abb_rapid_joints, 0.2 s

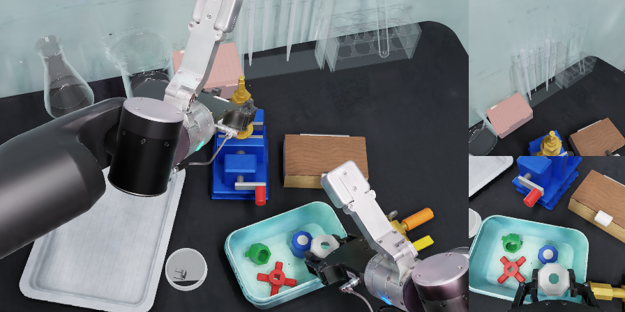R joints 21 52 -52 -117 75 36 -39, 410 -120 63, 59 28 -75, 41 -91 -1, 39. L joints -86 28 97 -87 -102 24 28, 583 -9 206, 65 -42 -63, -54 -84 0, 40. Camera 98 59 852, 52 -8 -85, -15 -99 0
T_ROB_R: MoveAbsJ [21.3,52.3,-52.2,-117.0,74.9,36.4,-39.0], vmax, fine, tool0;
T_ROB_R: g_MoveTo 38.7;
T_ROB_L: MoveAbsJ [-85.8,28.4,97.3,-87.4,-102.4,24.2,27.5], vmax, fine, tool0;
T_ROB_L: g_MoveTo 40.2;

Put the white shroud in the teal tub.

T_ROB_R: MoveAbsJ [21.4,52.0,-52.0,-117.0,75.9,36.9,-40.0], vmax, fine, tool0;
T_ROB_R: g_MoveTo 53.7;
T_ROB_L: MoveAbsJ [-85.0,25.8,97.7,-83.4,-101.5,23.6,25.9], vmax, fine, tool0;
T_ROB_L: g_MoveTo 41.1;
